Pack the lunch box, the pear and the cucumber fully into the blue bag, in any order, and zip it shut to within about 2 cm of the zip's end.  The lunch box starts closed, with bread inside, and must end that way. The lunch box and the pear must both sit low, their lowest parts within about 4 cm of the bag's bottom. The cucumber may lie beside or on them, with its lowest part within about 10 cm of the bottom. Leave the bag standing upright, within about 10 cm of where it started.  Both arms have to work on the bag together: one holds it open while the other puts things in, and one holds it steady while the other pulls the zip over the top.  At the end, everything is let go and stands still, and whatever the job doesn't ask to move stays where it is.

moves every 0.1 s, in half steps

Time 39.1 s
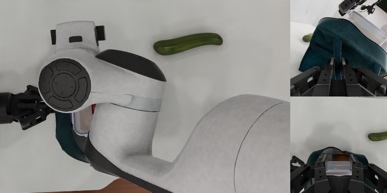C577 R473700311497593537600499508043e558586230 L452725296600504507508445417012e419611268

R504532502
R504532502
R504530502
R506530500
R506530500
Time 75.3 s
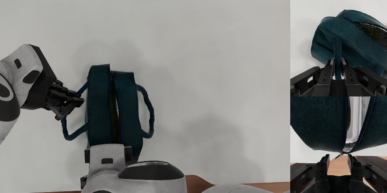C577 R483733255498598520600501505037e554585221 L463716296558581504550468420012e430585208

R504514500498500496462
R504506498500500498463
R502498498500500500478
R500494498502500500494
R500492498
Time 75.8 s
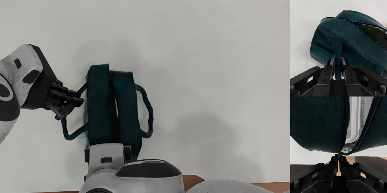C577 R483735255500598519600499505003e551586222 L463716296558581504550469419012e430585208

R500492498
R500492498
R500492498
R502494498
R502494498
R502494498
R504480496
R506466496
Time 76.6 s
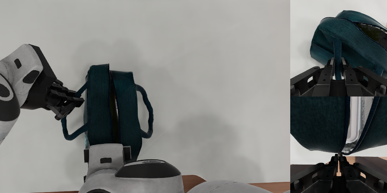C577 R483734256500598520600499505003e552585221 L463716296558581504550469419012e430585208

R506456494
R507448492
R509448493
R510450495494498502497
R514454495492498501497
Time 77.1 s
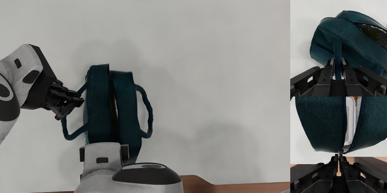C577 R483725257501597523600498505003e562585218 L463716296558581504550469419012e430585208

R514456497490498503497
R513470493490498503497
R511484489490498503497
R511496487490498501497
R511504485490498501497
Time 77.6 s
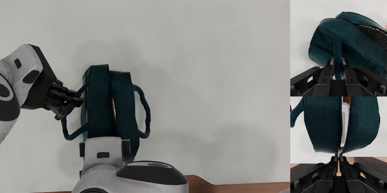C577 R483720258500598522600499504003e569585216 L463716296558581504550469419012e430585208

R511506485492498499497
R509506485492498501497
R509506487492498501497
R507502492
R502500496
